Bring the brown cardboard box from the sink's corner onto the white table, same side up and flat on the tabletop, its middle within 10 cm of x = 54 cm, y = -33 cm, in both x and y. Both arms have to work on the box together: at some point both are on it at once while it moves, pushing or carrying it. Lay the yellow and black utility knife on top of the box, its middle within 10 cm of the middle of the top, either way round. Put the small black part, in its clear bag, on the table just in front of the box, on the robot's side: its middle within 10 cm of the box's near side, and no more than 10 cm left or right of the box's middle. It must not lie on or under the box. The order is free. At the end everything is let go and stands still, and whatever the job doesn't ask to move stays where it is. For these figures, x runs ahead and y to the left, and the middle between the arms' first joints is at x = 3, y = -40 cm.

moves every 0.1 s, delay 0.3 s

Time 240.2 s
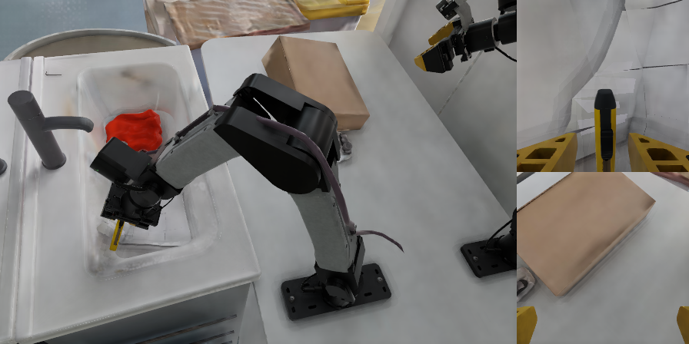C553 R603614424438567542558502581094 L445671339453587513588548498031

L500495500
L500495500
L499495500
L499495500
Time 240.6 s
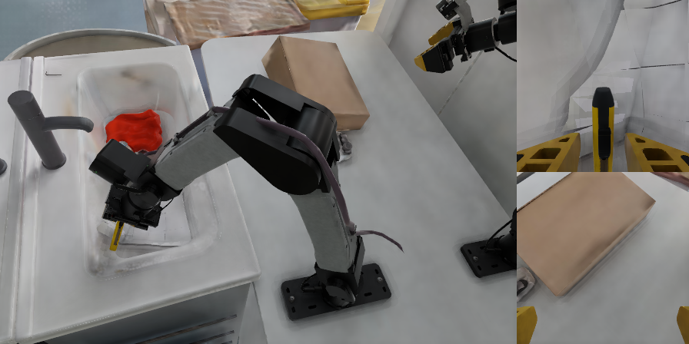C553 R603614424438567542558502581094 L445671339454588514588547499029

L499495500
L499495500
L499496500
L500497500
hold
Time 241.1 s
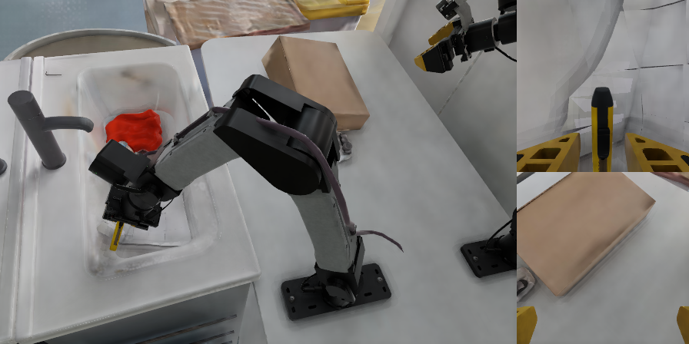C553 R603614424438567542558502581094 L446671339454588514589546500029

hold
hold
hold
hold
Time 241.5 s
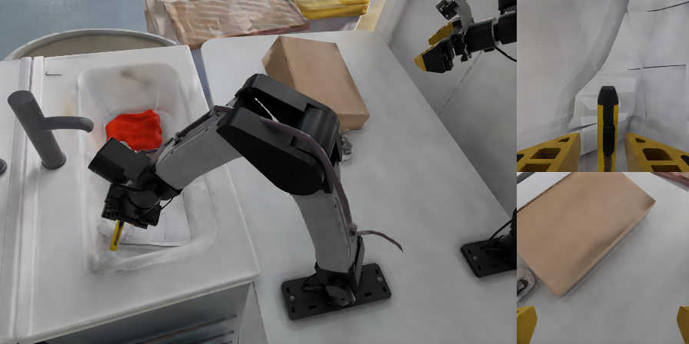C553 R603614424438567542558502581094 L445670339453587515588547500029

L501502500
L501503500
L501504500
L501505500
L501506500
L501507500
L501507500
L501508500
L501508500
L501509500
L501509500
L501509500
L501509500
L501509500
L502510500
L503510499
L504510499
